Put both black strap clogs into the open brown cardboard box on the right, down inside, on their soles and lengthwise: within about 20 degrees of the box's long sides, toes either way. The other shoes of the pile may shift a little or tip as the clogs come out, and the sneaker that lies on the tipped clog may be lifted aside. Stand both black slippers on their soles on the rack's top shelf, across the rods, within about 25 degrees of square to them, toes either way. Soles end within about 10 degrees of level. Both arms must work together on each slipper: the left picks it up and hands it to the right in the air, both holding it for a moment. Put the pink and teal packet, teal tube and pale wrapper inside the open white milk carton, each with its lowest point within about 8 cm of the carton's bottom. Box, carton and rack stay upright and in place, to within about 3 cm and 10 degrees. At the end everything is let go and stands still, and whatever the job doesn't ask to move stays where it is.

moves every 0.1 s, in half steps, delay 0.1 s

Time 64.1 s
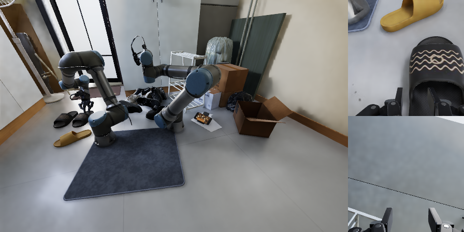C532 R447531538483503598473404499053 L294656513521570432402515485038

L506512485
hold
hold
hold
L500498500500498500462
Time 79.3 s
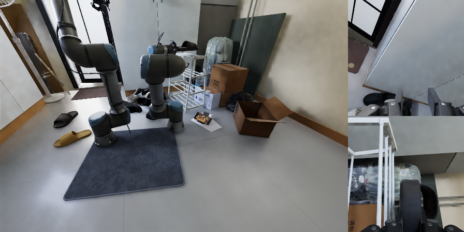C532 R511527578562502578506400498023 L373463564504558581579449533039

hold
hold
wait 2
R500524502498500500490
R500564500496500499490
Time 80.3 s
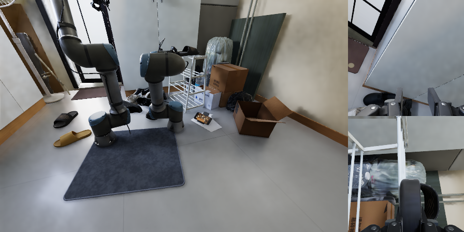C532 R512538578563503578506400498022 L373463564504558581579449533039

hold
hold
R500498500498502500530
R500498500498502500530
R500498500500500500530
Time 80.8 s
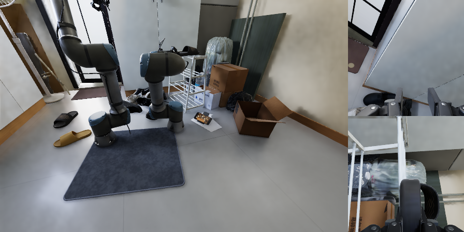C532 R512538578563503578506400499022 L373463564504558581579449533039

R500500500500500500522
R500500500500500500509
hold
hold
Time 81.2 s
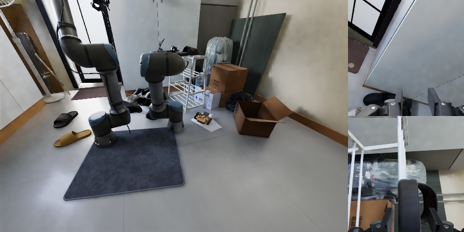C532 R512538578563503577506400499052 L373463564504558581579449533039

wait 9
R483500484
R447500444
R421498407
R431498410
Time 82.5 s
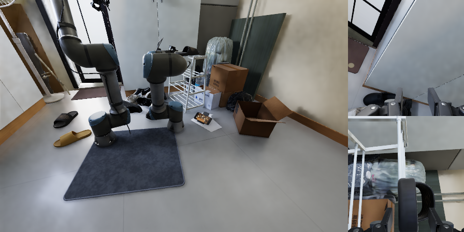C532 R507537572563503577506400499052 L373463564504558581579449533039

R464498450
R491502486
hold
hold
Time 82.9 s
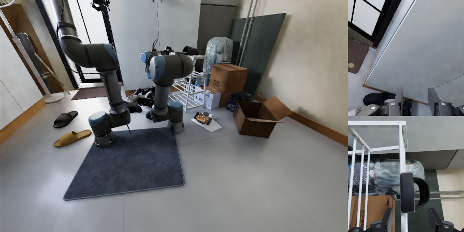C532 R500536563563503577506400499052 L373463564504558581579449533039

hold
R484500500499492498500
R440496494494474492500
R379488482489450485500
R331484458487428476500
R307482432488416471500
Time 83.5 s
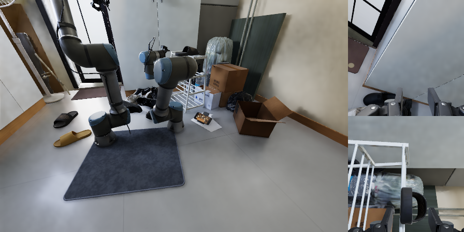C532 R487535561547503588500400504052 L373463564504558581579449533039

R307482405491412467500
R326484391497416470500
R366488396500430475500
R417494425502454484500
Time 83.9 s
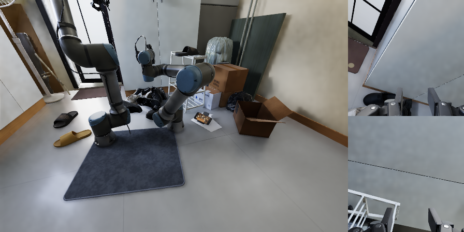C532 R454532545496503600479402502052 L373463564504558581579449533039

R463498465500480492500
R492500490
hold
hold
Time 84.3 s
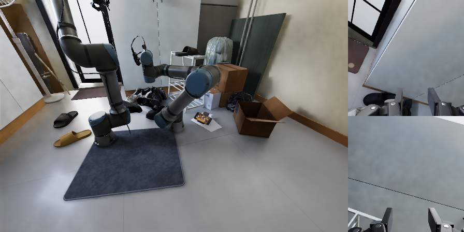C532 R446532538482504598473404499052 L373463564504558581579449533039

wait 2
L495504503
L483516512495494497500
L461536526490486489500
L437560541483476484500
L416584550481470477500
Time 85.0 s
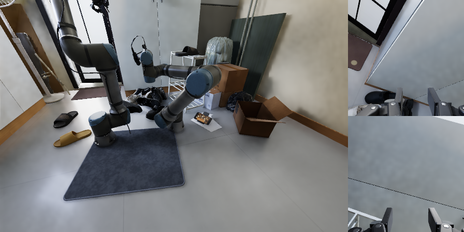C532 R447531538482504598473404499052 L370465566503560580577448537039

L396604558475462474500
L379624560472454471500
L365642558468448470500
L352660551465442467500
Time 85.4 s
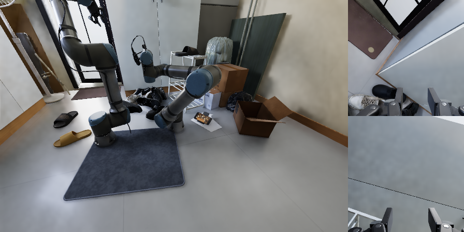C532 R447531538482504598473404499052 L350486577495573568554444564039

L343676539463436465500
L337688527461430466500
L337700513458426468500
L336708496457422471500
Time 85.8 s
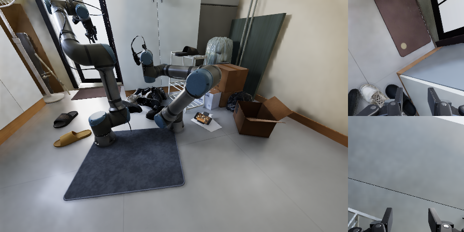C532 R447531538482504598473404499052 L322518583488588546510456589039

L339714476457420473500
L345716459456418477500
L353714443453418481500
L365712429452420485500
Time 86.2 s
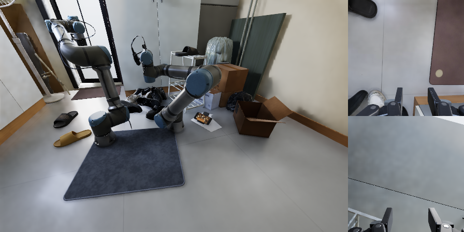C532 R447531538482504598473404499052 L293556579489598513458483589039

L376706415451422488500
L389698404452426493500
L404686395451430497500
L417676390453434499500
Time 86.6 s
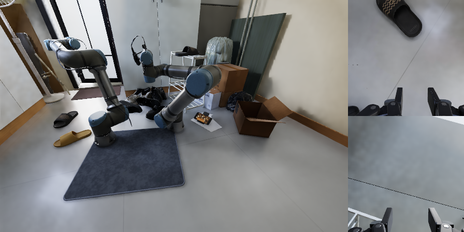C532 R447531538482504598473404499052 L271592563497598479421510560039

L430662389454438502500
L442648390456444504500
L454634392457452506500
L463620397459458507500
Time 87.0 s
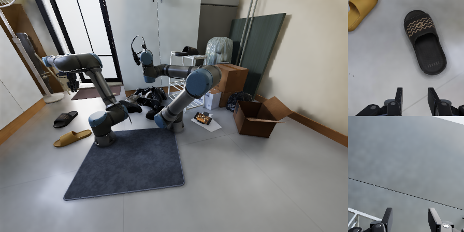C532 R447531538482504598473404499052 L258621543509588453404521521039

L473604405464464506500
L479588417468470505500
L486574429472476506500
L489558444478480505500
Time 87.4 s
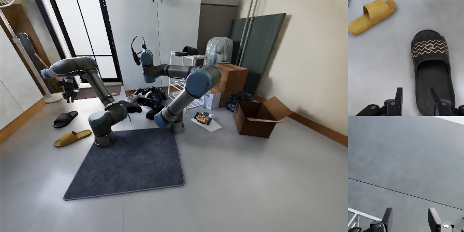C532 R447531538482504598473404499052 L253637528517578439402519497039

L494542457483486504500
L496526474489492502500
L499514487
L500506498
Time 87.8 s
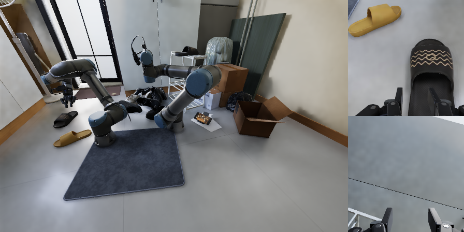C532 R447531538482504598473404499052 L252646519521570432402515485039

hold
hold
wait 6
L502520482
L511564443
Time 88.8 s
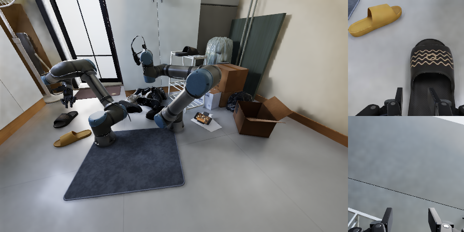C532 R447531538482504598473404499052 L252647519521570432402515485039

L526602408
L529592410
L518546451
L504510484
